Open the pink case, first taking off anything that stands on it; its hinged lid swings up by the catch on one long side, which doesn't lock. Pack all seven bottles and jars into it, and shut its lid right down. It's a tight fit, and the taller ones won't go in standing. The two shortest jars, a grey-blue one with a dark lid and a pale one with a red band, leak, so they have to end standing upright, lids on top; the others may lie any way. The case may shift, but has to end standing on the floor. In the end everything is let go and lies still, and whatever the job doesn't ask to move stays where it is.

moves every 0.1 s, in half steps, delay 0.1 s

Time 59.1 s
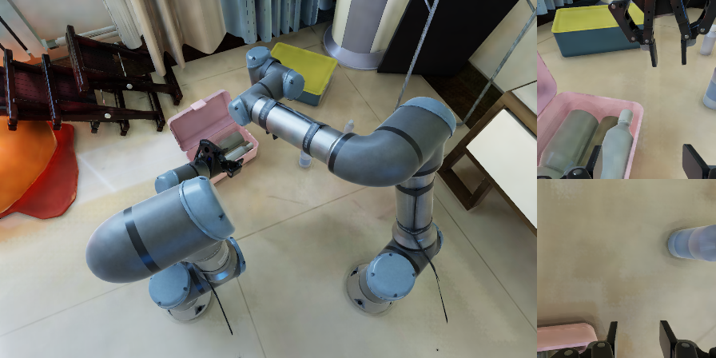C563 R506734418513598483560479423039 L474736398552554566578501438070

R705420491500500500510 L734524503
R705422491500500500509 L720524502
R705422491502500500509 L708524501
R697426491502500500509 L682520500
R687430492502500500508 L658518501
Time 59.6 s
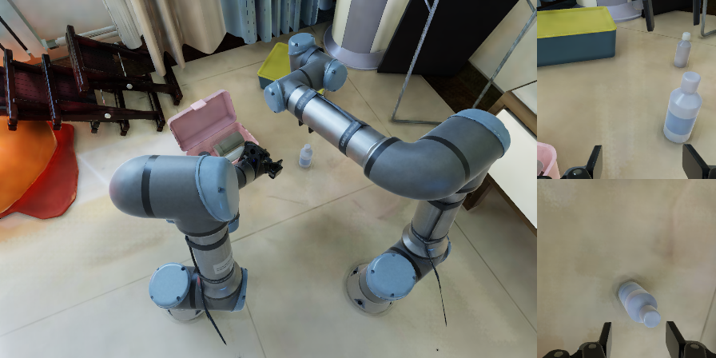C563 R536722417513598483560479423053 L507740399552553567578501438070

R663438491500500500507 L624514500
R642446492500500500506 L594512500
R610456493 L562508499
R586466496 L536506500
R556476497 L520504499
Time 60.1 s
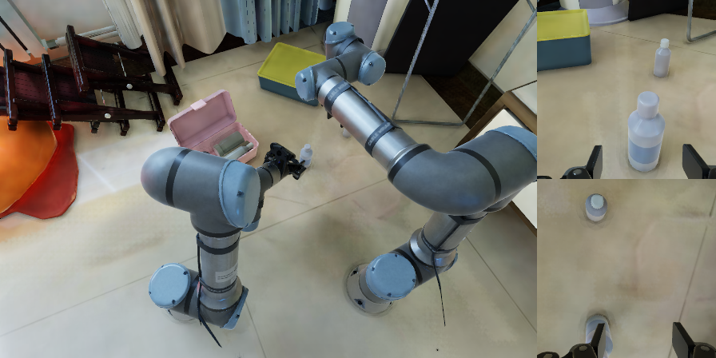C563 R558715416513598483560479423060 L523742399552553567579500438070

R534484498 L510502500
R520490499 L504502500
R510492500
R506494500
R502496500
